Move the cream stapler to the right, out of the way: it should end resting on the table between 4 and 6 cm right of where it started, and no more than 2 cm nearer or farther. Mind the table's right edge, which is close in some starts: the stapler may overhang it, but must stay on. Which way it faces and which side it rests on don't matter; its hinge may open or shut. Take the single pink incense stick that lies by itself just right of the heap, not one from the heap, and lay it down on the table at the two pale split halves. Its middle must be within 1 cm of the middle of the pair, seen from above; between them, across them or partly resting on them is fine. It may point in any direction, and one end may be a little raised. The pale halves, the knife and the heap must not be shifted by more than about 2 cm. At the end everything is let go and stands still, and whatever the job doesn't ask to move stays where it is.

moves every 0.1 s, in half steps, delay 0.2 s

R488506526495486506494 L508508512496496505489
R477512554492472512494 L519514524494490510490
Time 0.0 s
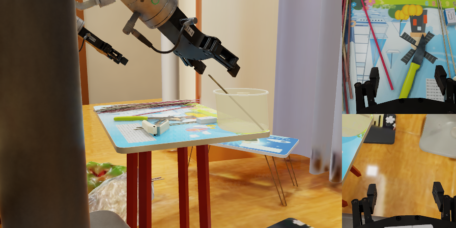C510 R518503391564560549561500421070e418430316 L464502490574560531537502407070e349431444

R478506568494466510491 L534516546495488509483
R477506565492466509493 L545520552493490508488
R488500540496480505500 L531512538496492505493
R489502543496480505493 L531512538497492503488
R475514555493470508494 L534526546495490509489
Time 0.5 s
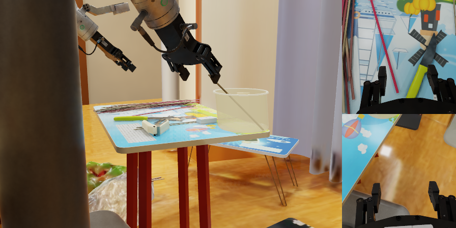C510 R512507403545569557577502436060e428436313 L470507498566568532543500410051e356441446

R487506542496478502500 L528514538498492506493
R487510539495478503493 L532514536497492503488
R472518553492470506494 L534530543493490508489
R487508539496480502500 L529516534496494505493
R486510541494478500493 L531516535496494505488
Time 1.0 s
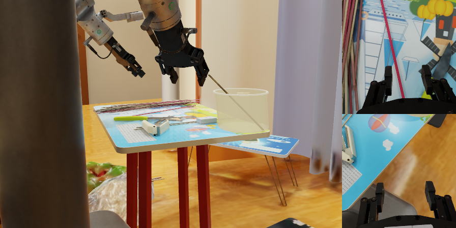C510 R506510414528574561589504454051e439443313 L476514507559574533550499413034e367451450

R474520551490470502494 L533534542494490510489
R487510539496480502500 L529520534498492506493
R487512539494478500493 L530520529496492505492
R473522549492470501493 L532538533493490508493
R484512539496478499500 L529524528496494505500
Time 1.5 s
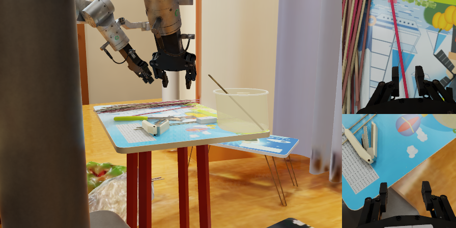C510 R500513425514578561596504473042e453450317 L483520515552579534555500417019e381458455

R484516539493478499493 L527528524495494506500e543512527
R473524549489470498494 L530542529494490510500
R484514542494478498500 L526530522496494507500
R484514542494478498494 L521520510496494505500
R473526549490472496494 L515528508493492508500
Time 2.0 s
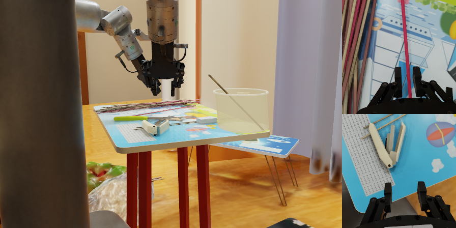C510 R494518436500582557600503496032e467455325 L489529522543584533561500421014e393462460

R483514541494480498500 L514518505495494506500
R484514536493482496500 L507502504
R481520537490478496500 Le493498517
R479516540493478496500 Le490498521
R494510522495490496500
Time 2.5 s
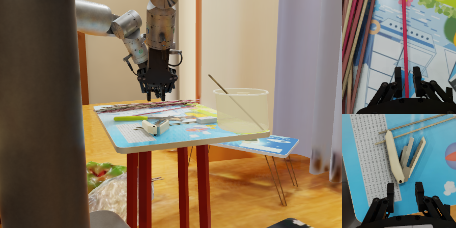C510 R488523445491586550599502516026e477458335 L492533523538587532564500424014e400463462

R493508517496492499500
R490512518494490498500
R491510519495490496500
R491508516496490499500
R495506512496492499500 Le492498515
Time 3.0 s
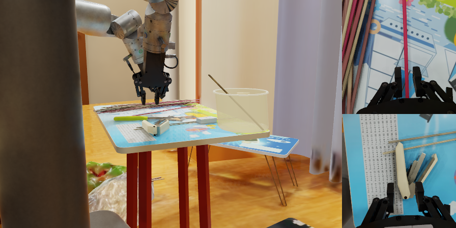C510 R485526451487589544596500527026e483459344 L492533524538587532564500424014e399463464

R498504511497494497500e498504517 Le491498516
R496506510e495504514
R494506510500496500500
R495506509498494499500
R496502507
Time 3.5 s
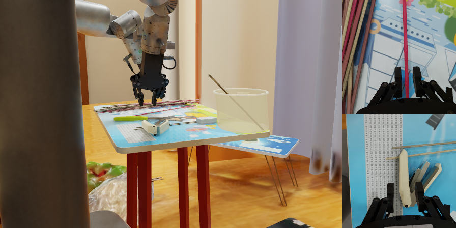C510 R483528454486590541595500532026e484460349 L492533523538587532564500424014e398462466

R499502504
hold
hold
hold
hold
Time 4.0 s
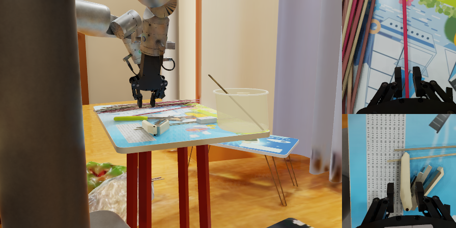C510 R482528455485590540594500534026e485460351 L492533523538587532564500423014e398462466

R497504513
R495508524
R494524532
R495538530
R495530517
R498526506
R502528504
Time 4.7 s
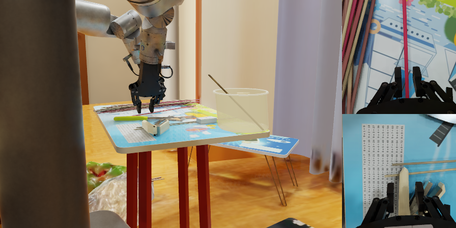C510 R481534461485590540594500534026e483461356 L492533523538587532564500423014e398462466

R500528500
R498524499
R498518499
R500516500
R499514502
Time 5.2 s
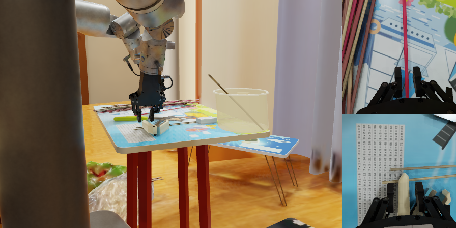C510 R481539462486590540594499535026e482461358 L492533523538587532564500423014e398462466

R500514500
R498512499
R498512499
R498508499499500502474
R500502500499500502474
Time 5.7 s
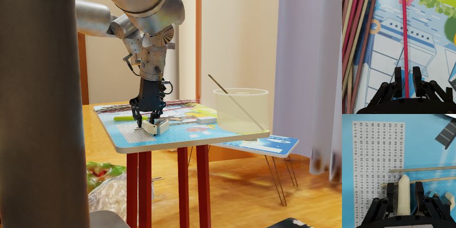C510 R481543462486590540594499535026e481462359 L492533523538587532564500423014e398462466

R500500500500500500485
R500500500500500500485
R500500500500500500485
hold
hold
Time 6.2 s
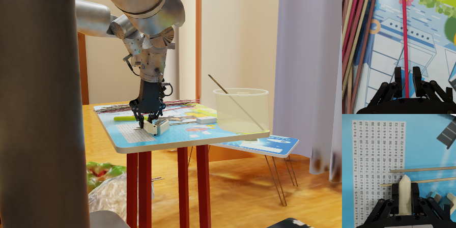C510 R481544462485591540594500535015e481462359 L492533523538587532564500423014e398462466

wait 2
R501488496
R504476493
R513472476
R520476465
R518486470
R513500476
R511508478
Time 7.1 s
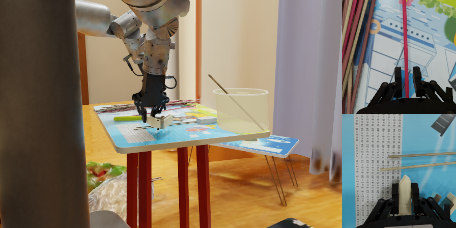C510 R484539457486591540594500535015e483461354 L492533523538587532564500423014e398462466

R513512476
R510508482
R506506487
R504508490
R502510494
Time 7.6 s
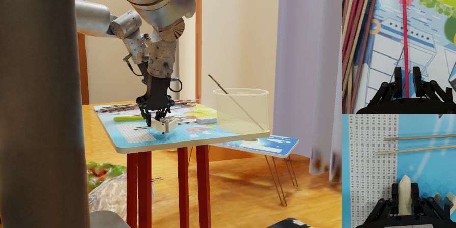C510 R486541452486591540594500535015e484460350 L492533523538587532564500423014e398462466

R502514494
R502514494
R501512496
R501506498
hold
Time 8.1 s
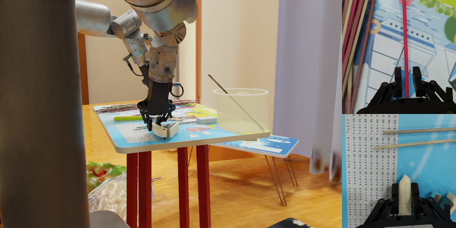C510 R487543451485591540594500535015e484460350 L492533523538587532564500423014e398462466

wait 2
R500500500500502500514 L500518497
R500500500500502500511 L500534494
R500496500500500500509 L495544493
R500490500 L498542496
R500462500 L498532499
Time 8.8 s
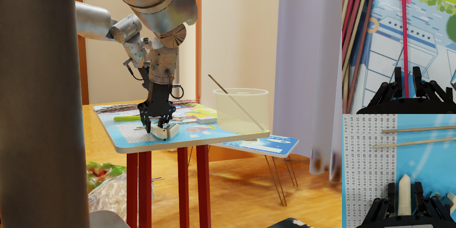C510 R487544451486591540594500534025e484460350 L492537523538586532565500424014e398462466

R500436500 L498524499
R502442504 L500514500
R508448485 L498510499
R515446462 L500510500
R518442458 L498512499
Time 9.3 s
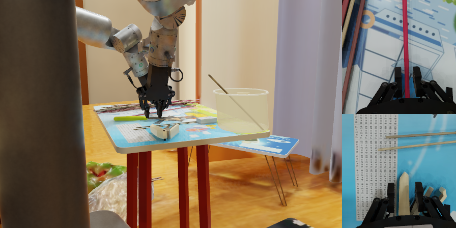C510 R487533450485590540594500534025e486459347 L492544523538587532565500424014e400462467

R511464472 L498506499
R513478464 L500504500500500500495
R518478444 L502506501500500500495
R525478435 L503506500
R515484452 L501504498
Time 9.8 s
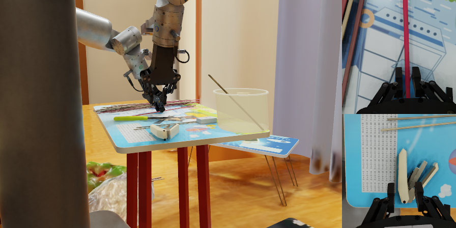C510 R490523441485590540594500534025e489455337 L492545523538587532565500424011e400462467

R512490460 L500504497500500500491
R510492461 L500504497500500500491
R512494462 L500502497
R508494470e491490476 L498502496e496498507
R507494477e490494484 L498502496e496498507
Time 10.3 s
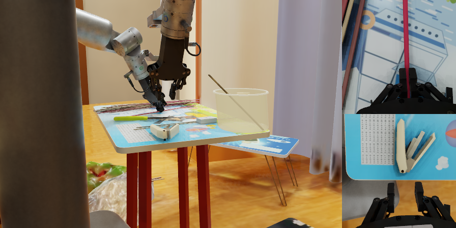C510 R495520430486590540594500534025e490450326 L492546524538586533565500424003e400462467

R506496481
R503496484
R502498486
R502498489
R503496487
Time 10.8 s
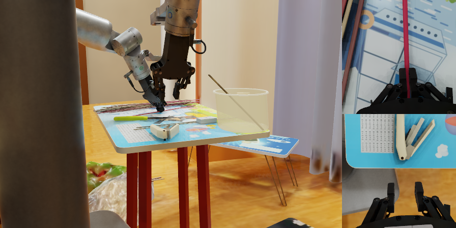C510 R496519425486590540594500534025e489448322 L492546523538586533565500424004e400462468

R502496489
R502498491
R501498496
hold
hold
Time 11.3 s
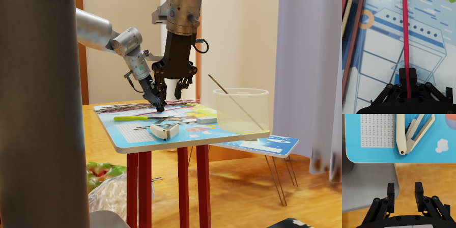C510 R497519422486591540594500534025e489446320 L492546523538586533565500424004e400462468

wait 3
L501478496
L502456494
L521440473501508498497
L536436447500516497497
L541456432500518497497
L537474437503514497497
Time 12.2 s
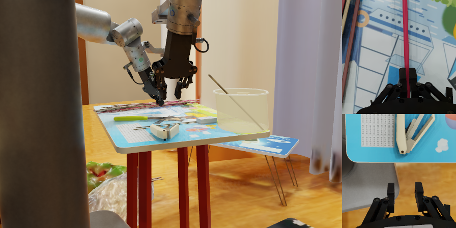C510 R497519422486591540594500534025e489446320 L493538518538587530561500421004e398462466

L532484443501512498497
L533488441500514497497
L536490441501514498497
L536492441501512498497
L536494441500512497497e512500508
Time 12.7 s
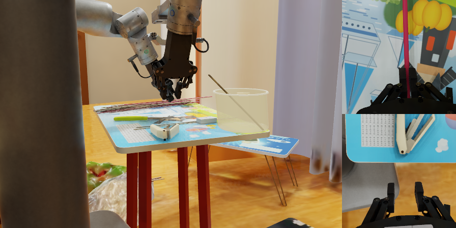C510 R497519422486591540594500534025e489446320 L500534502542587525550500414004e398463463

L536498441501514498497e512500513
L532502448503514500497
L532510451501508498497
L530516457
L526518461
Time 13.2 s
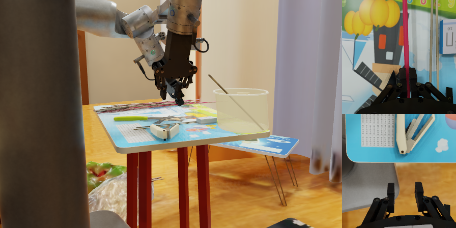C510 R497519422486591540594500534025e489446320 L508535486545587520540500409004e401463463

L522514472
L516504485e512500508
L511508496e507500517
L509512505
L505514504
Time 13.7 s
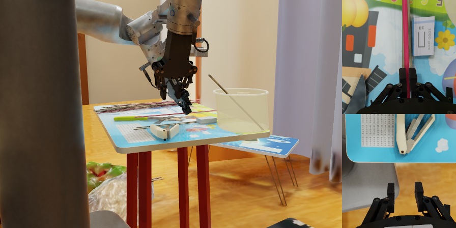C510 R497519422486591540594500534025e489446320 L512539477545587519540499408004e405464460

L506510502
L507508504
L509506502
L509502502e505498518
L509502502e506498521
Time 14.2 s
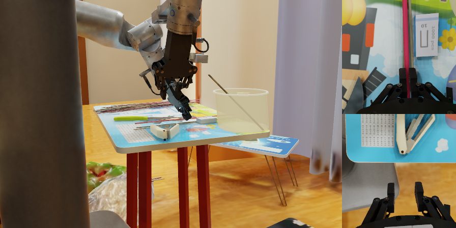C510 R497519422486591540594500534025e489446320 L511543477545587520540500408004e406463462

L506504511
L506502508
L506498505
L506498505
L506498505
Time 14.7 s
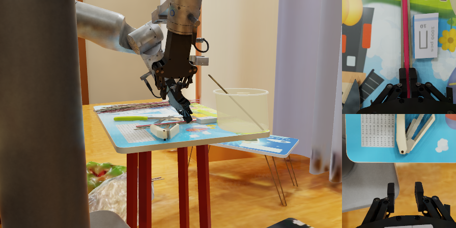C510 R497519422486591540594500534025e489446320 L512545477545587520540500408004e407463464

L505496504
L505496504
L505496504
L505496504
L505496504
L505496504
L505496504
L505496504
L503498503
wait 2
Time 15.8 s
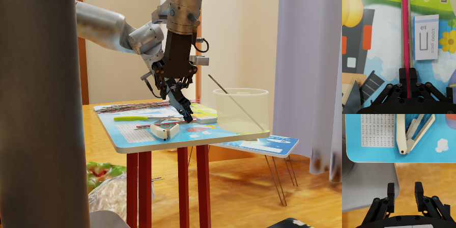C510 R497519422486591540594500534025e489446320 L512545477545587520540500408004e407463464

hold
L502498501500498500514
L502496501500498500509
L500492500500500500508
L498490499
L496476502500500500509
L493462505500500500508
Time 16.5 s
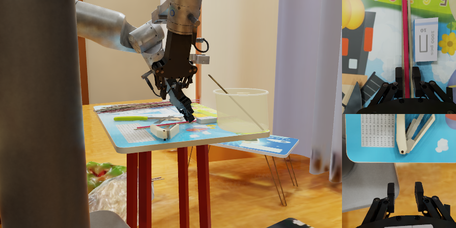C510 R497519422486591540594500534025e489446320 L513544478546587520540500408013e407463464

L487442512498498499513e471498515
L477430520500498500509e464496517
L471426527503500500514
L469426526500500497510
L473444524498500499514
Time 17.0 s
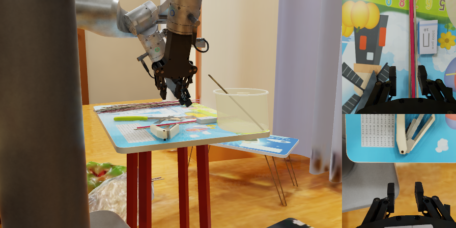C510 R497519422486591540594500534025e489446320 L509531480545587520540500408029e402463466

L479458521500500500509
L486480509500500500505
L495494503
hold
hold
